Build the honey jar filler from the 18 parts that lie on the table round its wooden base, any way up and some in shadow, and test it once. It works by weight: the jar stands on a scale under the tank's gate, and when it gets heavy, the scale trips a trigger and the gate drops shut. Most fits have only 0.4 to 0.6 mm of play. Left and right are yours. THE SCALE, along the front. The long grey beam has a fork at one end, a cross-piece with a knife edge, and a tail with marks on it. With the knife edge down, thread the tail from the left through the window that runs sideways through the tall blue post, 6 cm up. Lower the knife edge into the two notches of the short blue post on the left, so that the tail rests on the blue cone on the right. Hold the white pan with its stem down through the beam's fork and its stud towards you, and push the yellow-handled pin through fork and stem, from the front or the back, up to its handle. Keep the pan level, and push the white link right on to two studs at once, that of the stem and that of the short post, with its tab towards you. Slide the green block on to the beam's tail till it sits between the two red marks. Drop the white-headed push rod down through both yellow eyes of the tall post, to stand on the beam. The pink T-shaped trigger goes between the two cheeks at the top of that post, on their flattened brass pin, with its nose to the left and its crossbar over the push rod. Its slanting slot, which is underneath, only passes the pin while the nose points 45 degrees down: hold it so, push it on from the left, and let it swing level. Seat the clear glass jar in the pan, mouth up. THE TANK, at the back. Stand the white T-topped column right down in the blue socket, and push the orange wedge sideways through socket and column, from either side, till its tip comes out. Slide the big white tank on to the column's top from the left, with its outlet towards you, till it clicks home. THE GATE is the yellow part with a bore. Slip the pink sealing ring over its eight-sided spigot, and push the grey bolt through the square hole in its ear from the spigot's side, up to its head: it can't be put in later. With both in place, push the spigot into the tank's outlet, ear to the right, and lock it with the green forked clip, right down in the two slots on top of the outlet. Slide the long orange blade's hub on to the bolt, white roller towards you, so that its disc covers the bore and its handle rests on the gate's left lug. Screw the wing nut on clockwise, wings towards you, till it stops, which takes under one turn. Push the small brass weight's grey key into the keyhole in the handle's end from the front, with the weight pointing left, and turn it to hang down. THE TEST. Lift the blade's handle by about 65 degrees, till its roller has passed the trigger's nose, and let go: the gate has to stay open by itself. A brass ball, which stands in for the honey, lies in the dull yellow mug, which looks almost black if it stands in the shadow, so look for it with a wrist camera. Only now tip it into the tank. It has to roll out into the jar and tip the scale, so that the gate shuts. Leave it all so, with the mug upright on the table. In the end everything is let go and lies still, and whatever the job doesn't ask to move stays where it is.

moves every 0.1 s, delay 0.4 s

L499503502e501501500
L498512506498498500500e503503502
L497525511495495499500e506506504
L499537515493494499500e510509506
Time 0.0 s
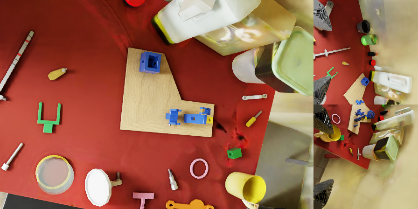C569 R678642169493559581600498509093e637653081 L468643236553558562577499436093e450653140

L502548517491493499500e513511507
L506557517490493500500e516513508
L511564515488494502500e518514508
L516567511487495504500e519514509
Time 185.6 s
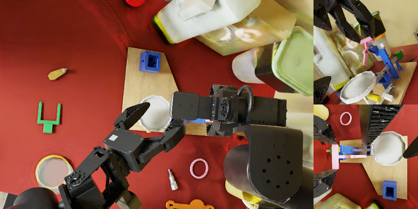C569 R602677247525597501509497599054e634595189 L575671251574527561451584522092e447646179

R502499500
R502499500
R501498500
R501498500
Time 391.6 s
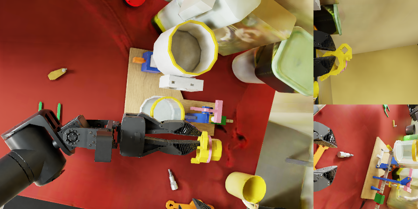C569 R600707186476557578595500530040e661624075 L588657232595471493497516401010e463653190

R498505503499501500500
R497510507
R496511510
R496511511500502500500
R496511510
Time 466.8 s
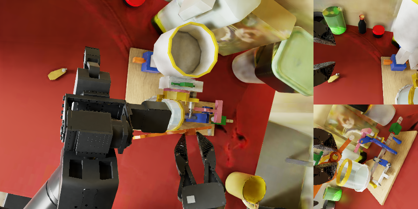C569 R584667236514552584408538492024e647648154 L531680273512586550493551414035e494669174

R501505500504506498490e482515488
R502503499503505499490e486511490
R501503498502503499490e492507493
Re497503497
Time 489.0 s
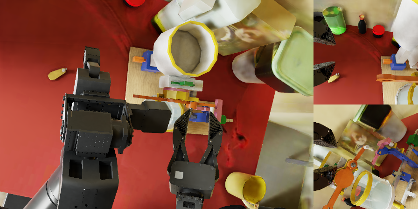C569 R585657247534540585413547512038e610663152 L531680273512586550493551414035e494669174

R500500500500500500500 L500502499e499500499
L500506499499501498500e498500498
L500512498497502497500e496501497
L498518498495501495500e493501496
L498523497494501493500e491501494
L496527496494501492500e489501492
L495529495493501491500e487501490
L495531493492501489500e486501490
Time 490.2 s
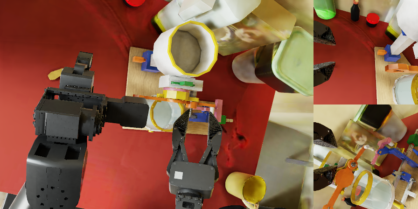C569 R585657247534540585413548512038e610663152 L533695270535586536499539408035e487669169

L486519493493494484500e483499486
L484516494493492484500e483498486
L482512496494491484500e484497487
L480508497494491484500e484497487
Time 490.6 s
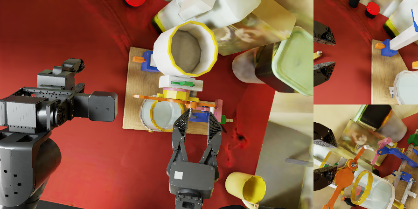C569 R585657247534540585413548512038e610663152 L531704266553579529511528405035e481669164

L478505499495490485500e485497488
L477503501496490486500e486496489
L478501501496490487500e487496489
L478500503497491489500e489496491
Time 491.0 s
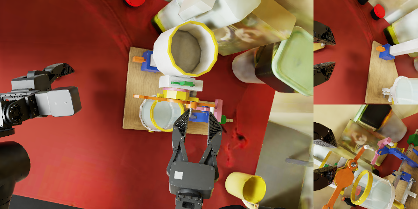C569 R585657247534540585413548512038e610663152 L526707265568567530527515405035e475668160

L480499503498492491500e491497492
L482499502498493493500e492497493
L486499502498494495500e494498495
L490500501499496497500e496498497
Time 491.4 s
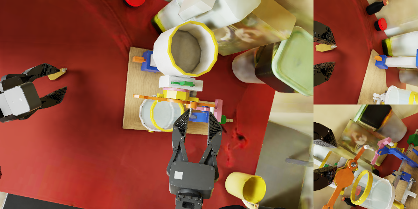C569 R585657247534540585413548512038e610663152 L519707266575554537541504409035e471667156

L495501500e498499498
L497501500
hold
hold
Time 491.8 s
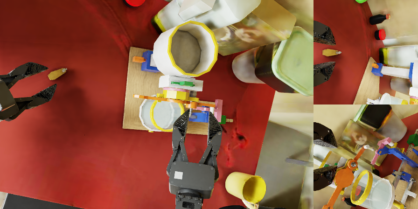C569 R585657247534540585413548512038e610663152 L515706267576550541547500412035e469666154

hold
R501501499500500501500e504500499
R505505496499500505500e514500497
R511508491498500509500e529500493
R518510486497500513500e542498489
R524510481496501515500e553494485
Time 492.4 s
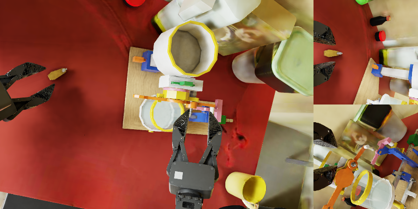C569 R585657247533541585412547512038e613663152 L514706267576550541547500412035e469666154

R527509475494501516500e559489482
R525507469492501517500e560484479
R526504465491503516500e558479478
R524502463490504514500e553475478
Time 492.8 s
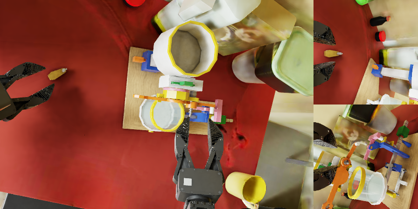C569 R589663240522553582404527509038e629661146 L514706267576550541548500412035e469666154

R521501464489504512500e547473479
R518500468490503509500e538474481
R515498475492503506500e528479485
R510497485496503504500e517486490
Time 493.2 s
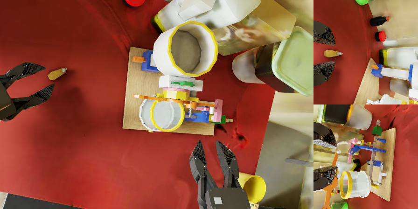C569 R596666226511567574401507509038e647655139 L514706267576550541548500412035e469666154

R506497495e507494495
R503498499
R502498500
R502498501
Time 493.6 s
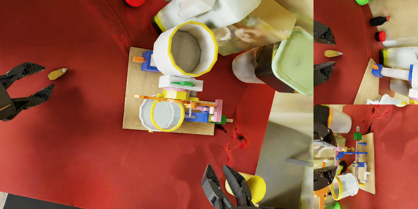C569 R601666215506576564401497513038e659647133 L514706267576550541548500412035e469666154

R502498501
hold
hold
hold
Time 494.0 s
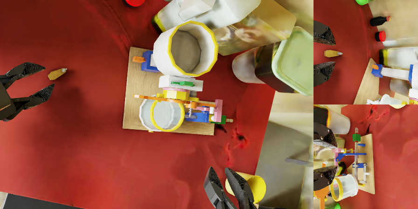C569 R601666215506576564401497513038e660646132 L514706267576550541548500412035e469666154

hold
R501503498498500500500e500500499
R503514493494502503500e500501493
R508528487488505507500e501503484
R511540478482507512500e501504475
R514548470477510515500e501504468
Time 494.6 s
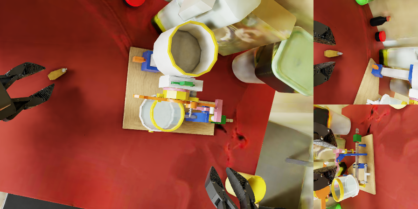C569 R602667215506577563401496514038e661647130 L514706267576550541548500412035e469666154

R517552461474514518500e501502463
R518553454472517520500e501499458
R519550447470520522500e501495454
R520544445470523524500e502490453
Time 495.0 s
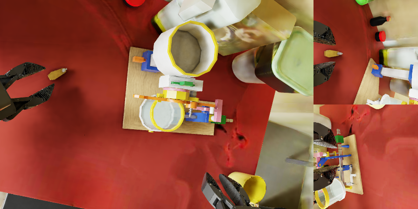C569 R604680207497590544404486523038e661647123 L514706267576550541548500412035e469666154

R523536446472527524500e502485453
R528528448473530523500e502481454
R532520453475532521500e503477458
R537514461478533519500e503474463
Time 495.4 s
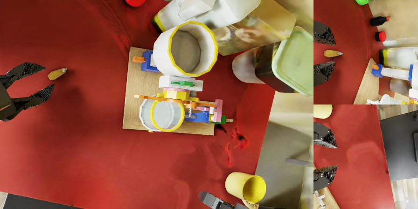C569 R610699187473596510421472555038e661645107 L514706267576550541548500412035e469666154

R541509467481533516500e504472468
R546506473483532513500e504471473
R548503479486530510500e505472479
R548501484489528508500e504474483
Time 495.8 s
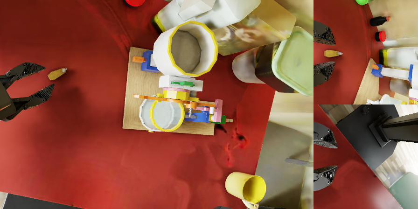C569 R620706169444583498463477590038e663637091 L514706267576550541548500412035e469666154

R544499487491524506500e504477487
R538499490493519503500e503481491
R530499494496514502500e503486494
R519500496497509501500e502492497
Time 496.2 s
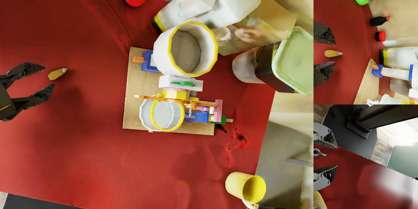C569 R640706161431571512511494599038e664626081 L514706267576550541548500412035e469666154

R508501497498504500500e501496499
R502500499
hold
hold
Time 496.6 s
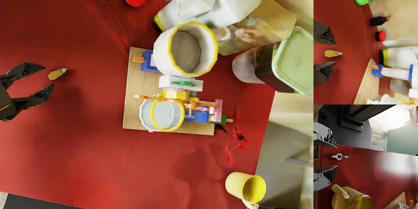C569 R650705159432571520528500596038e665620079 L514706267576550541548500412035e469666154

hold
R497505501
R493510502
R490514500
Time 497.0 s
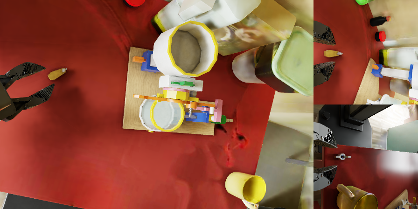C569 R650705159432571521529500596038e665620079 L514706267576550541548500412035e469666154

R490515499
R490515500
R491511500500499501500
R491510500
R490512501
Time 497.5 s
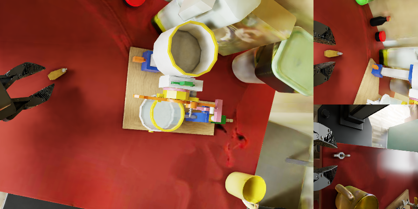C569 R647710160433571521529499596038e666621080 L514706267576550541548500412035e469666154

R488513500
R490510499
R492507499
R493506500
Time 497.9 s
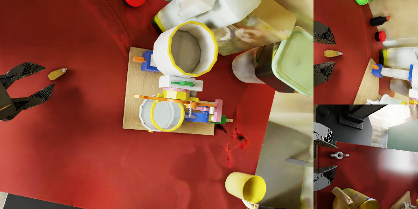C569 R645713161432570521528499596038e666623081 L514706267576550541548500412035e469666154

R494504499499500500462
R495503498499500500462
R496502498500499501471
R499501499500500501483
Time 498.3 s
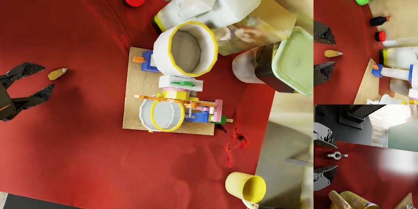C569 R643716162432571521528499596038e666624081 L514706267576550541548500412035e469666154

R498502498499500500483
R498502497499500500483
R499495498
R500490499
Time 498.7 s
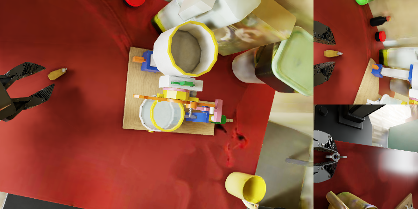C569 R642716162432571521528499596018e665624081 L514706267576550541548500412035e469666154

R500472501
R501459501
R501471501
R501490501
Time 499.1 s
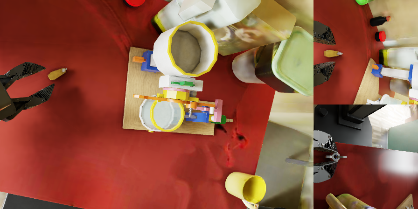C569 R641715161432571520528500596018e665623080 L514706267576550541548500412035e469666154

hold
hold
hold
R501498499500498498490e502498502
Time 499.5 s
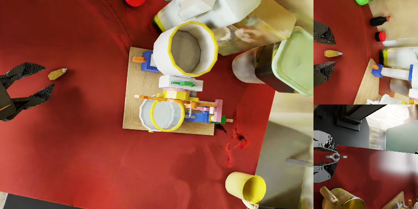C569 R641705161432571520528500596018e665619077 L514706267576550541548500412035e469666154

R504495497500490493490e508491506
R508492496499480485490e516481515
R512487499499470478490e522473524
R513482503500463473490e525468532
R511478512502457470490e525467541
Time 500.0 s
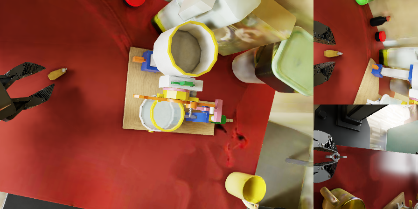C569 R642704160434574516523500597018e667616079 L514706267576550541548500412035e469666154

R506476522505452469490e523469550
R496473536508450470490e520474558
R481471546512450472490e514480562
R464469553516452476490e508488563
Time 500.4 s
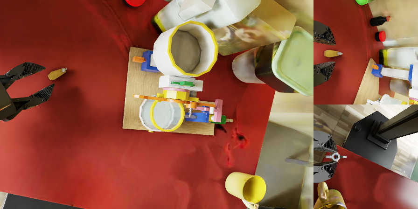C569 R649697162472595487465502594018e676605094 L514706267576550541548500412035e469666154

R451468552518456481490e503495559
R442468546519462487490e498502554
R441470536518469492490e496505544
R450475525515477496490e495505533
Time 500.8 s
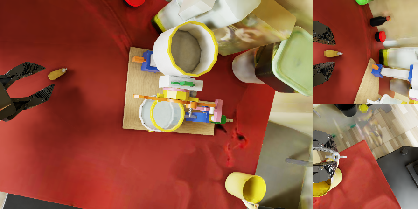C569 R644687178513599498420512559018e681598113 L514706267576550541548500412035e469666154

R467485513509486499490e496504520
R486494505504494500490e498502508
R496498501
R498499500
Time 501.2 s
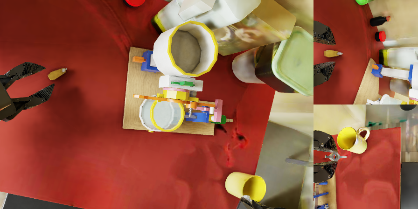C569 R623675194521593530404515522018e681598130 L514706267576550541548500412035e469666154

hold
hold
R497500508502499499490e498502507
R490501528506497498490e494509521
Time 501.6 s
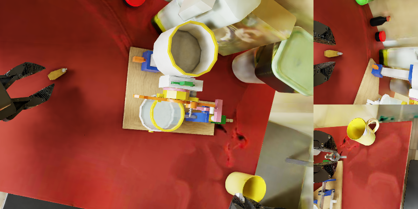C569 R620674195520592534403515518018e680599135 L514706267576550541548500412035e469666154

R478501551512494498490e488520537
R461500568517493500490e480531546
R445498572519493504490e472542549
R436495568519495507490e465548544
R437493557517498509490e462549535
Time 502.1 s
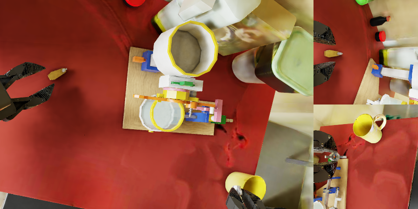C569 R616673206521587544402516515018e677604142 L514706267576550541548500412035e469666154

R448493541513500509490e465542524
R468496524507501506490e477527513
R487499509502501503490e490512505
R497500503
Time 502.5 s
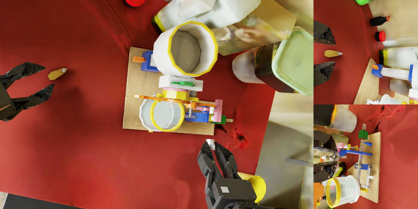C569 R593670234511572568401505510018e666618158 L514706267576550541548500412035e469666154

hold
hold
hold
hold
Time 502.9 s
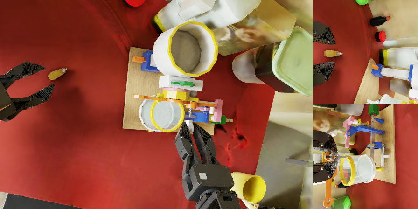C569 R584669240508569572401499511018e659626163 L514706267576550541548500412035e469666155

L511498498499504499500e500500505
L538493492495512495500e501499518
L569485482491522490500e502498534
L585479470488530489500e503495546
L581476458485534491500e503490552
L564476452484534494500e502486552
L543479454484531497500e502484547
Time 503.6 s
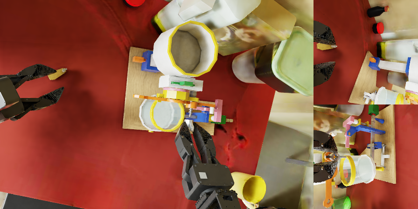C569 R584669240508568572401499511018e659626163 L532702261587545519527487405035e469665164

L523484463487524500500e502485538
L510490478492515501500e501489523
L503497492497506501500e500495510
hold
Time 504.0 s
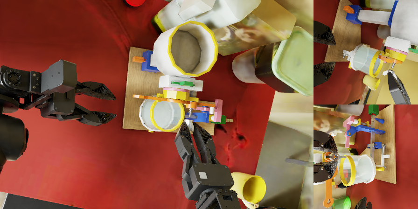C569 R584669240508568572401499512018e659626163 L554694244589536473486467407035e470662178

hold
hold
hold
R501500500501499500490
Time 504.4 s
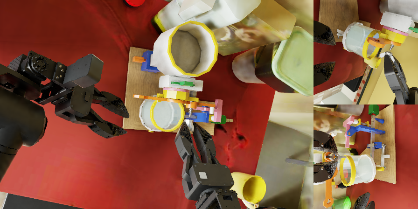C569 R584669240508568572401499512018e659626163 L556692238585535460475460412035e470659186

R502501500502497500490
R503502499501496500490
R503503498501496499490
R502502498502496499490
R502502498
R501504498
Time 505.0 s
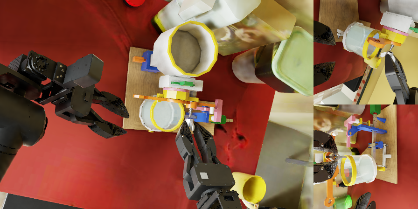C569 R585669241505567574400498508018e661626161 L556692238585535460475460412035e470659186

R500504499
R500503499
R500503500
R500503500
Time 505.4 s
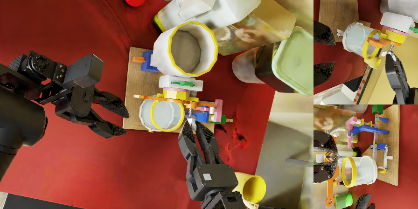C569 R586669241503565576400499506018e662625160 L556692238585535460475460412035e470659186

R499503501
R499502500
R499502500
R499502501
R499502501
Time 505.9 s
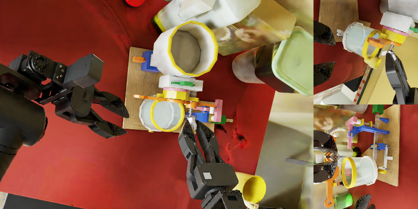C569 R586669242504565576400499506018e662625160 L556692238585535460475460412035e470659186

R499502501
R499502501
hold
R499501501e500494503
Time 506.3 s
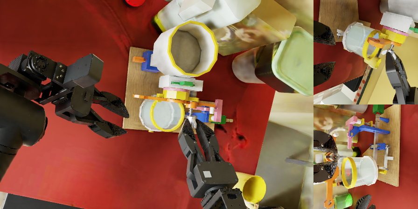C569 R586669243504566575400499506018e662625160 L556692238585535460475460412035e470659186

R499501501e500494503
R499502501
R499503501
R499503501
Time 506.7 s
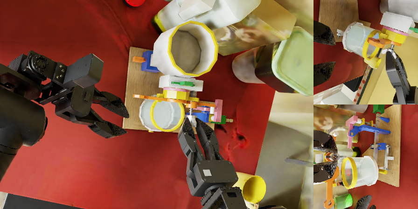C569 R586669243503566575400499506018e662625160 L556692238585535460475460412035e470659186

R499503500
R499502500
R499502501
R499502501
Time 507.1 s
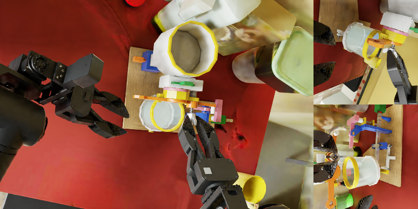C569 R586669244504565576400499506018e662624161 L556692238585535460475460412035e470659186

R499502501
R499502501
R499502502
hold
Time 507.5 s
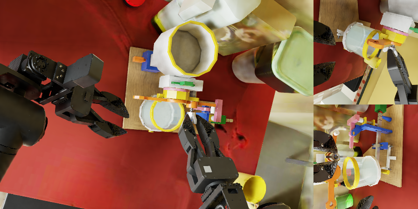C569 R586669245504566575400499506018e662623162 L556692238585535460475460412035e470659186

R500501501
R500501502
R500500500
hold
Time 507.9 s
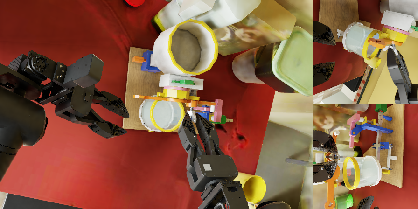C569 R586669246503566575400499505018e661623162 L556692238585535460475460412035e470659186

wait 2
R500500499500500508490
R500500500501499517490
R503500500501499520490
R503500500501500520490
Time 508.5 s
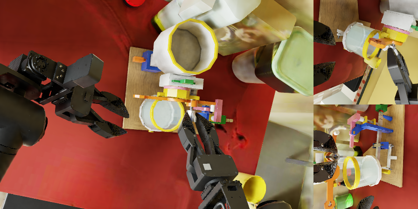C569 R586669246503566575400499505018e663623160 L556692238585535460475460412035e470659186

R503500500501500520490
R503501500501500520490
R503501500501500520490
R503501500501500520490
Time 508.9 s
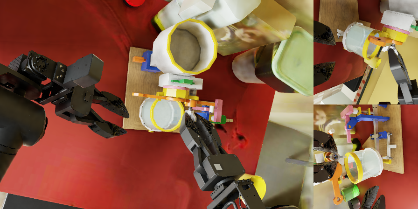C569 R585669246482562576405469503018e668624150 L556692238585535460475460412035e470659186

R504501500501500519490
R504502500501500519490
R504502501501499520490
R504502501500499520490
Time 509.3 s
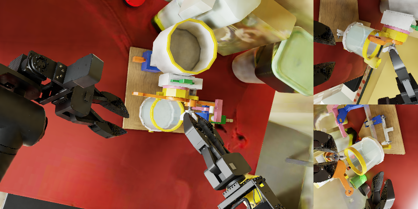C569 R584668246466554577416446501018e672625140 L556692238585535460475460412035e470659186

R505502501500500519490
R504501501501500519490
R504502501501500519490
R504503501501500519490
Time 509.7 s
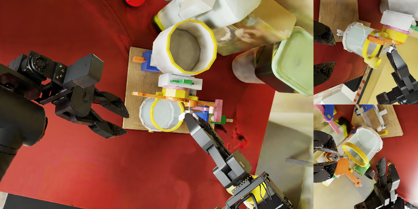C569 R584668246450541576435424498018e674626133 L556692238585535460475460412035e470659186

R504503501501500520490
R502502501500500520490
R501502501500499520490
R501501502501499520490
